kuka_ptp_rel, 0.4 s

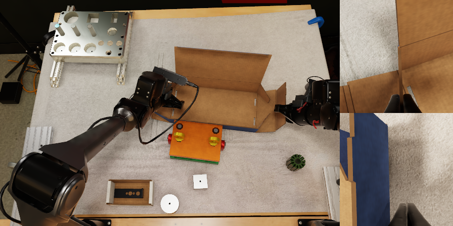R joints -1 86 -39 26 -17 14, 326 -246 42, 37 29 -89, -13 -93 -35, 0. L joints -24 101 -49 1 1 0, 409 89 50, 60 -31 -74, -44 -90 1, 3. Camera 11 33 853, 37 6 -93, 0 -100 -7

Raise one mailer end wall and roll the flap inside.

R: PTP_REL {A1 3.68, A2 0.18, A3 -0.46, A4 -1.30, A5 -0.58, A6 4.53}
R: GRIP(42.3)
L: PTP_REL {A1 0.14, A2 0.17, A3 -0.06, A4 -0.20, A5 0.03, A6 -0.28}
L: GRIP(0.0)
